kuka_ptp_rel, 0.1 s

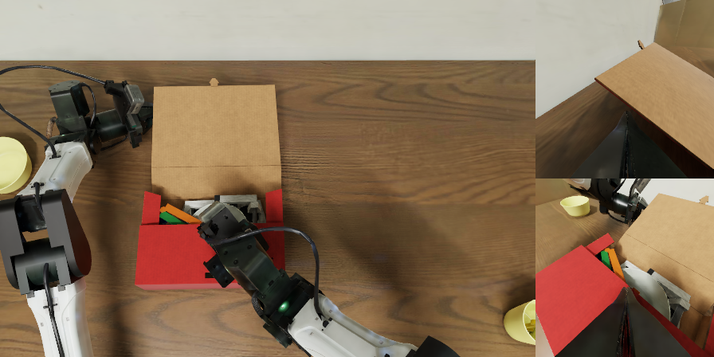R joints 48 106 51 22 5 1, 341 100 84, 62 56 -55, 68 -74 1, 0. L joints 12 159 121 1 72 36, 615 223 38, 44 -88 -19, -89 -45 0, 0. Camera 151 3 818, 37 0 -93, 1 -100 0

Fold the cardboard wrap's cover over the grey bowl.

R: PTP_REL {A1 -0.07, A2 0.03, A3 0.16, A4 -0.36, A5 -0.17, A6 0.13}
L: PTP_REL {A1 -0.01, A2 -2.09, A3 -1.05, A4 -2.20, A5 0.08, A6 1.18}
